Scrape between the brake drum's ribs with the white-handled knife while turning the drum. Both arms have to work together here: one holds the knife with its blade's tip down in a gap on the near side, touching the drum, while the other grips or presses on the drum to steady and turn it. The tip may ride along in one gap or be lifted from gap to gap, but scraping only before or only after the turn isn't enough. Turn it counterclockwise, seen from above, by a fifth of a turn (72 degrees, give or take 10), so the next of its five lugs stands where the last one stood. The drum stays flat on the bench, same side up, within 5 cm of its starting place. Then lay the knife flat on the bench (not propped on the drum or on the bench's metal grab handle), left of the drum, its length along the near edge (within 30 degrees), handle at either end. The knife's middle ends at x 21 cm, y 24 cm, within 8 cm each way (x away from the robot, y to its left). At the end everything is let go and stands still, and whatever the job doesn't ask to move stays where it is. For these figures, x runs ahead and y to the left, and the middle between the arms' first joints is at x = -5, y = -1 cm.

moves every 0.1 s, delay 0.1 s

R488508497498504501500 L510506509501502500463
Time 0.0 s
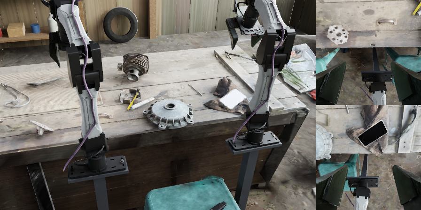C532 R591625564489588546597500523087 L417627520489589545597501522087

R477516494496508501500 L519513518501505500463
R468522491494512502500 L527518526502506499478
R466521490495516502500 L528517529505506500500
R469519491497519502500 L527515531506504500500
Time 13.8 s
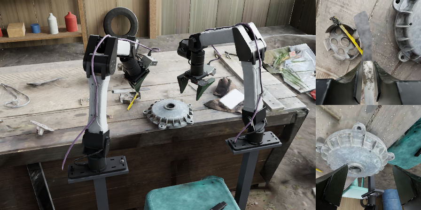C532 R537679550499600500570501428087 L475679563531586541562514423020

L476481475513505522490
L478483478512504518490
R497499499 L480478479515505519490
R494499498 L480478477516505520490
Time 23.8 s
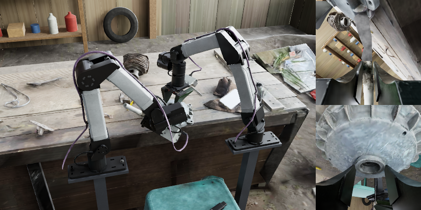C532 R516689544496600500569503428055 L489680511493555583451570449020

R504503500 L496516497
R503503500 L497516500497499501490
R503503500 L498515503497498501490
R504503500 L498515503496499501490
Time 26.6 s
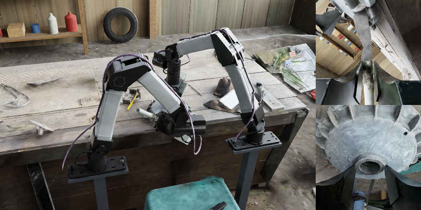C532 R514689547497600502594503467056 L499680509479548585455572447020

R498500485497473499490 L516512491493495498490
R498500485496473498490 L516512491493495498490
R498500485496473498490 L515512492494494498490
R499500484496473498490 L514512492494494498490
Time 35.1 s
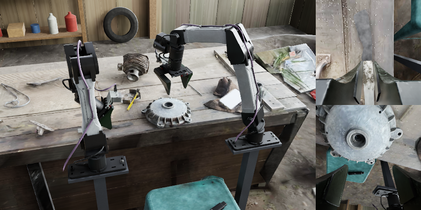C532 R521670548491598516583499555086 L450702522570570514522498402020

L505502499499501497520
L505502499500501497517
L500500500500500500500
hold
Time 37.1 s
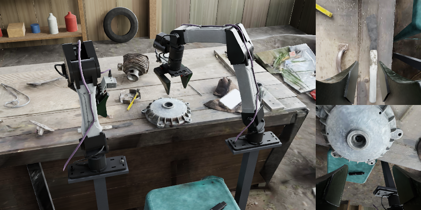C532 R520670548490598517584499555086 L445685524568571520527501404038

L505487492497499498500
L504487495
L504487495
L504487495
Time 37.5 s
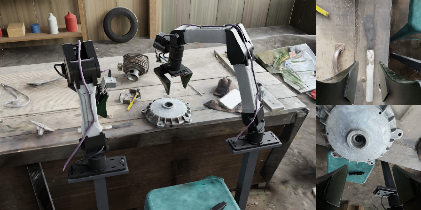C532 R520670548490598517584499555086 L446685523568571519528499404038

L504487496
L504487496
L504487496
L504487496
L504487496
L504489496
L503492497
L503496498
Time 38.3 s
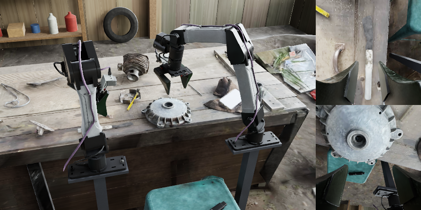C532 R520670548490598517584499555086 L446682522568571519528498404038

L502498499
L502498500
L502498500
L502498501
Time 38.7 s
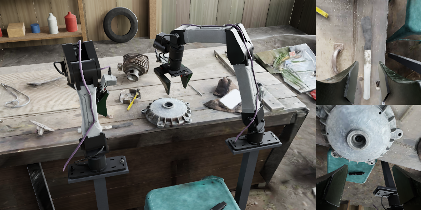C532 R520670548490598517584499555086 L446682521568571518528497404038

L502498501
L502498501
L502498501
L502498501
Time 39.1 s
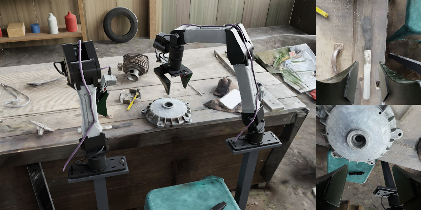C532 R520670548490598517584499555086 L446682521568571518529497404038

L502499501
L502499500
hold
hold
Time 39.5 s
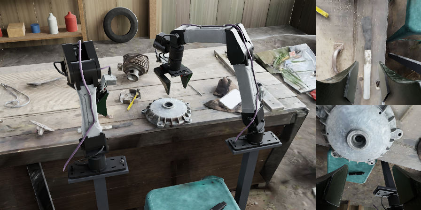C532 R520670548490598517584499555086 L446682521568571518529497404038

hold
L502499500
hold
hold
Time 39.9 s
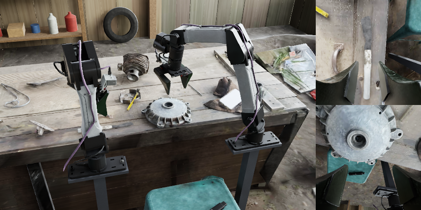C532 R520670548490598517584499555086 L446682521568571519529497404038

done
